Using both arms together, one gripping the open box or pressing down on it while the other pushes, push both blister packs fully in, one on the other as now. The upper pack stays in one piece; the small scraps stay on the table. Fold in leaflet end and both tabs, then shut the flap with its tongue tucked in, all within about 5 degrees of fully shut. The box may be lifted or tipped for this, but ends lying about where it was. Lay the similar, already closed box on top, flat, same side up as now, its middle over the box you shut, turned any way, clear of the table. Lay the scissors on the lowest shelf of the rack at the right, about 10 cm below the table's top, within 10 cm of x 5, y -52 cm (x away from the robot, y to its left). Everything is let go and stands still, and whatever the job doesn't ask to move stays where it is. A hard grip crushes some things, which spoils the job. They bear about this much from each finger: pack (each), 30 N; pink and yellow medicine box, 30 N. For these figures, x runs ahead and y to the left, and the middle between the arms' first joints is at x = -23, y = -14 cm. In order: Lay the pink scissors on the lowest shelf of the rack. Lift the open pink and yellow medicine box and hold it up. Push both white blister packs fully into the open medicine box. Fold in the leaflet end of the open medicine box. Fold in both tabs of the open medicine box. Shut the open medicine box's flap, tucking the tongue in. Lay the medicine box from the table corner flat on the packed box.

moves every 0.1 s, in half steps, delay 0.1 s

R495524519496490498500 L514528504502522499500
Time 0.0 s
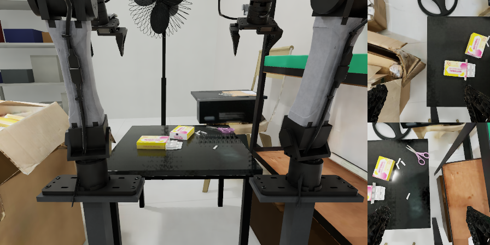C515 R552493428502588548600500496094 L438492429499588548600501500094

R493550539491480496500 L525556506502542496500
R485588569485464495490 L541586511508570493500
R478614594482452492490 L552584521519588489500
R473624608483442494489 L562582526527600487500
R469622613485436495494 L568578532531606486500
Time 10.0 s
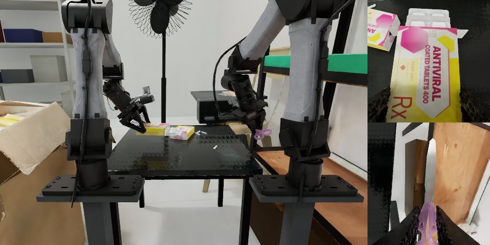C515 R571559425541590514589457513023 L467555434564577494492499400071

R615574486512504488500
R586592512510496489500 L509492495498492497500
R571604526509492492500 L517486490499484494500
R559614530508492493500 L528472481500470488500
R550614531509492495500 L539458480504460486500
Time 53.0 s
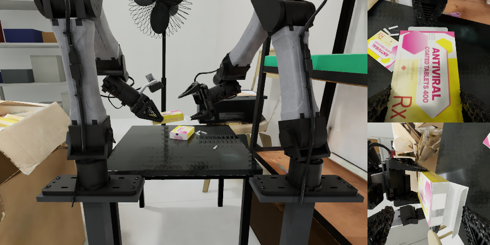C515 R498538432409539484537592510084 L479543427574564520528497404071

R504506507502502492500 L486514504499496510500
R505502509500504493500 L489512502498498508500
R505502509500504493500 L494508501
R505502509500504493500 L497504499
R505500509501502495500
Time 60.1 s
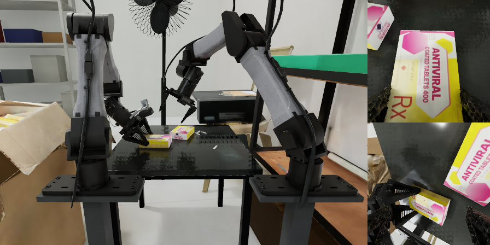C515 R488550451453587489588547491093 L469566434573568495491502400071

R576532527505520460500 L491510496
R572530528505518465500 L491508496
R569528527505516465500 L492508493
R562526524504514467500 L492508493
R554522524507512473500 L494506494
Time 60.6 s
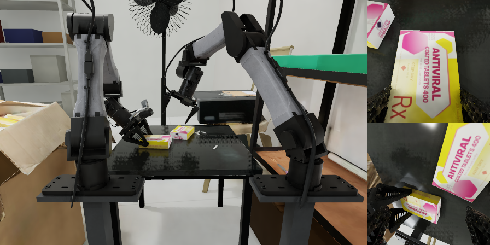C515 R491552451459591489591539486093 L469567434572569495491502400071

R544516520507508477500 L497504495
R532510516509504483500
R522508510506502487500
R513506506506500490500
R507502505503500494500
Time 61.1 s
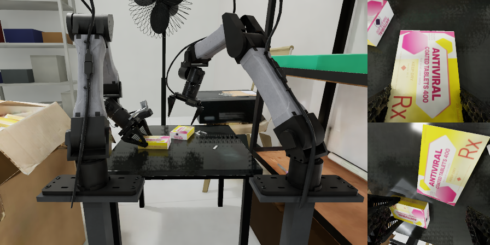C515 R496554454467594493593532483093 L468567434572569495492502400071

R503500501
hold
hold
R497498499
R497498499
R497498499
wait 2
L499502498500500500518
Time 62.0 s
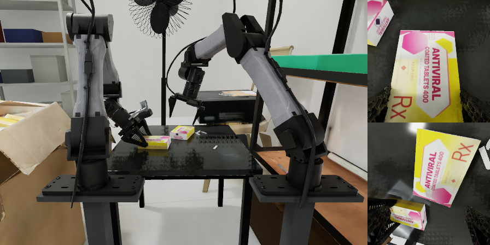C515 R497554454468595494594530483093 L468567433572569495492502400071

L499502498500500500518
L501498502500500500511
L502492511
L502492511
L502492511
R499500510506506490500 L502464511
R502502520509512476500 L502438511
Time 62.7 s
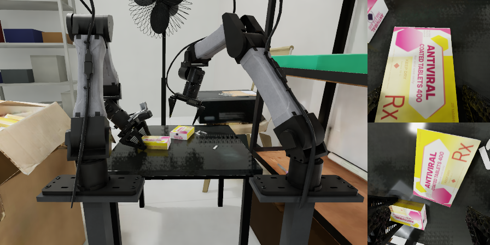C515 R497553454468595494594530483093 L468568432572569494492500400087

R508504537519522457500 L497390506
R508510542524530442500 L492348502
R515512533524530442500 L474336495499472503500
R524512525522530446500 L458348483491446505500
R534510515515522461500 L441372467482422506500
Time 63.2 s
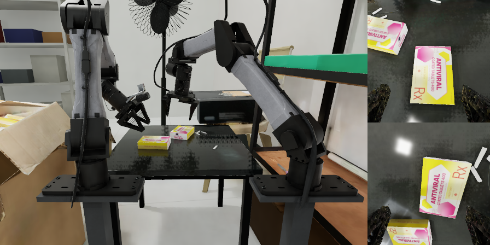C515 R494553461490599510596512476093 L465549436571571501497505400087

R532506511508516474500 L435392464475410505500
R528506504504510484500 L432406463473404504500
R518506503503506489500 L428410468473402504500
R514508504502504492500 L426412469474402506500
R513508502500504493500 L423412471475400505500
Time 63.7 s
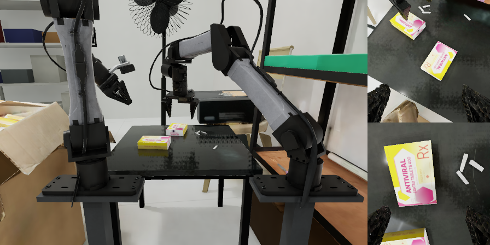C515 R497553463502599515595502469093 L448527431555576534554499416087

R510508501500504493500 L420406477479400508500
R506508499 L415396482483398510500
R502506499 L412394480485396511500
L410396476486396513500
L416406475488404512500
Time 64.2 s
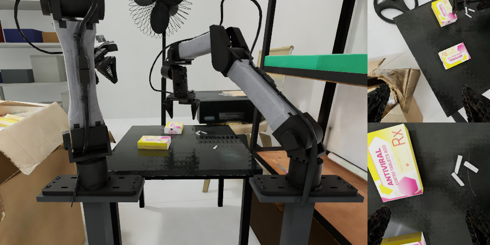C515 R499554463506599515595499468093 L434511428528584547589495455087

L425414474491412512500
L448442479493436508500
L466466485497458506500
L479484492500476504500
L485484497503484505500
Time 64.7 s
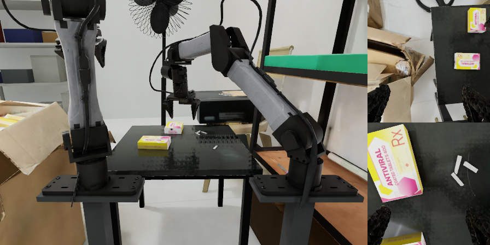C515 R499554463506599515595499467093 L425501423506589546600497494087

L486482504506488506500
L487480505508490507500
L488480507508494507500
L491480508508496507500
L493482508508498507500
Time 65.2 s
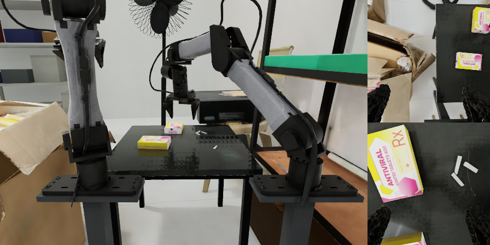C515 R499554463506599515595499467093 L424501423503589545600498499088

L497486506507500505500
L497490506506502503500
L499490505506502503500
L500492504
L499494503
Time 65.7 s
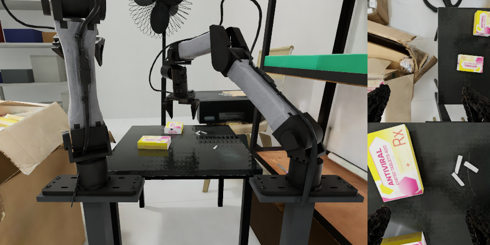C515 R498554463506599515595499468093 L423499423501588547600499500088

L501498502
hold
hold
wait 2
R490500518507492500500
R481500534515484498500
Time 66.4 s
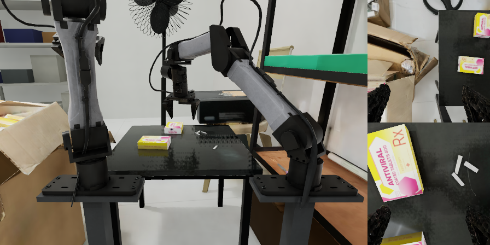C515 R498554463506599515595500468093 L423499424500588548600500500088

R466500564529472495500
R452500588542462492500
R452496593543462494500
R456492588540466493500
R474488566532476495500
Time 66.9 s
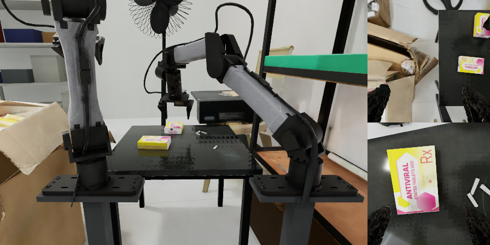C515 R492556473505595530599499485093 L423499424500587548600500499088

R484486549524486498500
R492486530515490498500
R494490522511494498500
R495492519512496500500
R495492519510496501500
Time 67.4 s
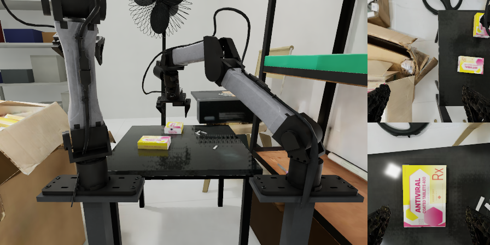C515 R490555477505593536599499490093 L423499424500587549600500499088

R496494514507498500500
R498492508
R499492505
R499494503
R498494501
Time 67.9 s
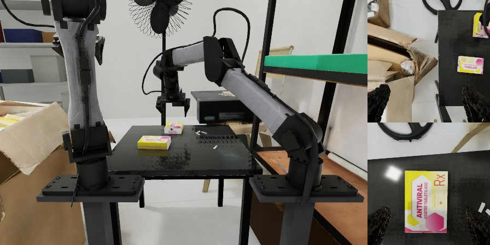C515 R490555479504592539600499491093 L423499424501587549600500499088

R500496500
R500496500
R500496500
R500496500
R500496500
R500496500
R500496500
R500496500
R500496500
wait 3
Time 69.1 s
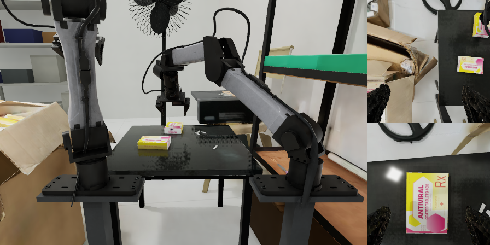C515 R489554479504592540600500491093 L423499424501588548600500499088

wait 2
R502524499511500498500
R500548500520500498500
R499558503524500498500
R483532522531498505500
R479526528527498507500
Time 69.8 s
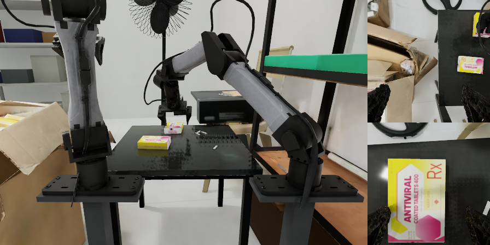C515 R491564477507590544600497491093 L423499424501588548600500499088

R490538522517498506500
R492518521515500505500
R491506517512498505500
R495502512508500502500
R500504507
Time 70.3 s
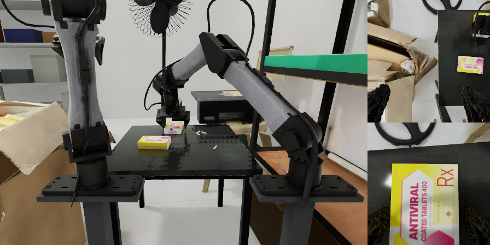C515 R490568479505587549600500491093 L423499424501588548600500499088

R502506503
R502506503
R503508501503498498495
R502506499502498499495
R500500500502498499494
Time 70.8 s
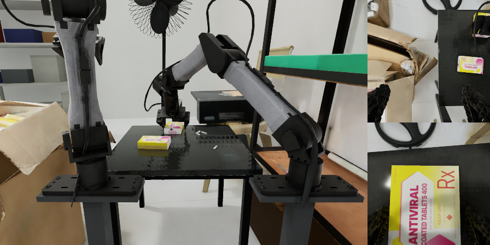C515 R490569479505587550600499491090 L423499424501588548600500499088

R498492504503500501494
R498492501501500502494
R498494501500500500494
R498494501500500500494
R497494499500500500494
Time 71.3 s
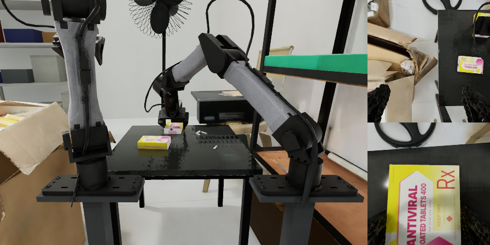C515 R490570479505586550600499491078 L423499424501588548600500499088

R498494501500500500494
R498494501500500500494
R500494500500500500494
R500494500500500500494
R500494500500500500495
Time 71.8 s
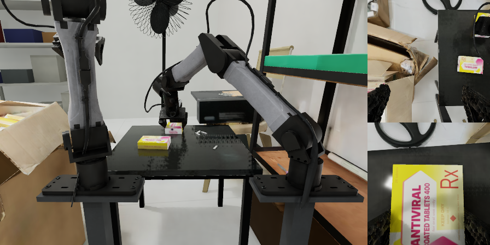C515 R490570479505586550600499491072 L423499424501588548600500499088

R500494500500500500495
R500474500500500500507
R500454500
R496436493
R494422482
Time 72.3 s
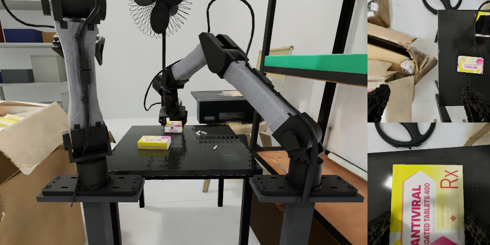C515 R490567479505587550600499491072 L423499424501588548600500499088

R490426467
R486432457
R490452467
R501476478
R512500488497506499500
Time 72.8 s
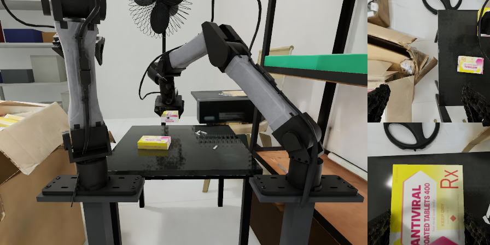C515 R485555474503585552600500495072 L423499424501588548600500499088

R517510490497506499500
R517508493497506499500
R515508494497506499500
R509498499
R506496499
